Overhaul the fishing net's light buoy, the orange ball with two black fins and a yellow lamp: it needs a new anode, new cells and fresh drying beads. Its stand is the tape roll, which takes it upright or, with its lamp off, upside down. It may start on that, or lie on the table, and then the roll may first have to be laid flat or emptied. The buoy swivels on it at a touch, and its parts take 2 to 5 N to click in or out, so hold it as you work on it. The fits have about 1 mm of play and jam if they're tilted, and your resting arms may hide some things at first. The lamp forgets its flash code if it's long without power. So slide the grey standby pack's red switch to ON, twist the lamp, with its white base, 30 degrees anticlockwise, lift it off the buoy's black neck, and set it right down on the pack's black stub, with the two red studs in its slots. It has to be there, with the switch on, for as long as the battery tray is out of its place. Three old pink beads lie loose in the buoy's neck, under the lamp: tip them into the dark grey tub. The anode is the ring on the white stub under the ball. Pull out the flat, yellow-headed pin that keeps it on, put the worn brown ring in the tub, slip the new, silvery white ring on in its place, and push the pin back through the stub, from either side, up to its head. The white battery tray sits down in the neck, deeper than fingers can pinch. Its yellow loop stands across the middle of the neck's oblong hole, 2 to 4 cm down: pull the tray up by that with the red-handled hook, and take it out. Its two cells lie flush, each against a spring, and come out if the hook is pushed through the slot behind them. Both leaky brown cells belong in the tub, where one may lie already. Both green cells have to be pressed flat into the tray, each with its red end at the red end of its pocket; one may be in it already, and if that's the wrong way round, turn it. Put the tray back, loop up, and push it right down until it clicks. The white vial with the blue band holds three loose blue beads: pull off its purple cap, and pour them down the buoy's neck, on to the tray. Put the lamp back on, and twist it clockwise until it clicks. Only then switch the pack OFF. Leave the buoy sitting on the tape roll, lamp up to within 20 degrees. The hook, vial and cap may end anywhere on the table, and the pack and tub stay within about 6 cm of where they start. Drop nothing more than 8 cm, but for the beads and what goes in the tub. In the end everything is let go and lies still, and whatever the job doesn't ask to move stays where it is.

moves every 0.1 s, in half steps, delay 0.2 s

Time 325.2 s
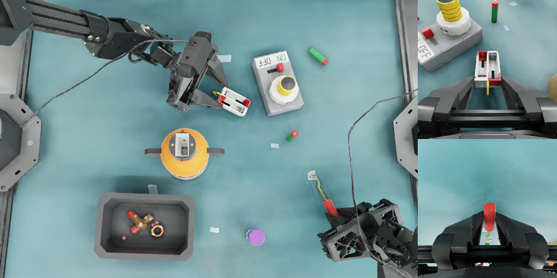C578 R571690253481594527411495455015 L516688315577554466459501409037

L500514500
L501514498
L501514498
L501514498
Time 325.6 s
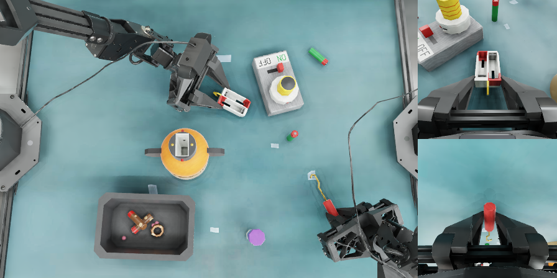C578 R571690253481594527411495455015 L516690315577554466459501409037

L501514498
L500500500500500500490
L500500500
hold
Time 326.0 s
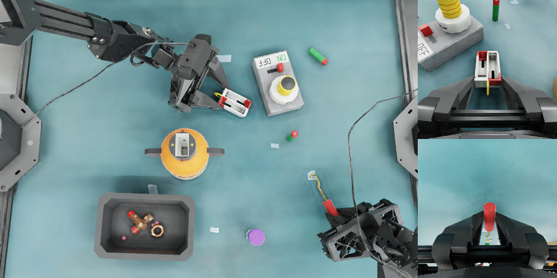C578 R571690253481594527411495455015 L516690315578552466459501409037

hold
L501502498500500500518
L501502498500500500518
L501500498500500500514
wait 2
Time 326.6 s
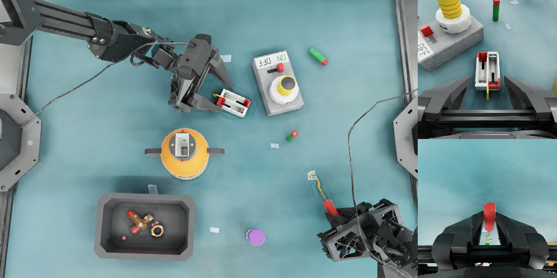C578 R571690253481594527411495455015 L516690315578552466459501409053

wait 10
R500508500
R498514501
R498512501
R500512500
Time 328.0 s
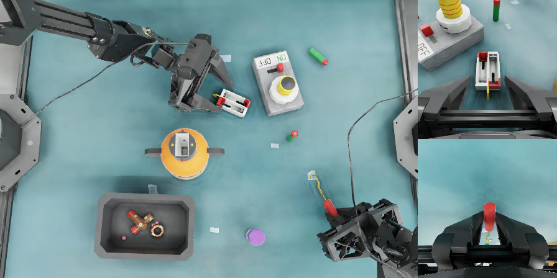C578 R571691253481594527411495455015 L517690315578552466459501409053

R500514500
R500512500
R499510502
R499510502
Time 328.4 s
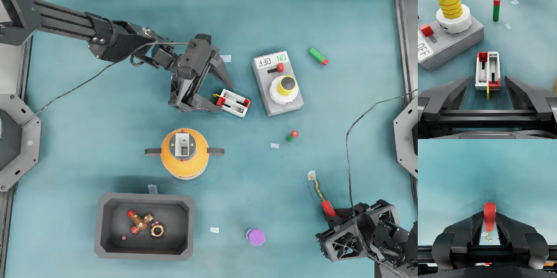C578 R571693253481594527411495455015 L517690315578552466459501409053

R499512502
R499512502
R501512502
R500500500
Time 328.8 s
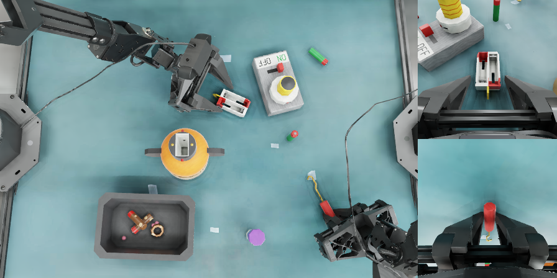C578 R571694253481594527411495455015 L517690315578552466459501409053

R500500500
R502500501
R500496500
R500496500
R501496498
R499496498
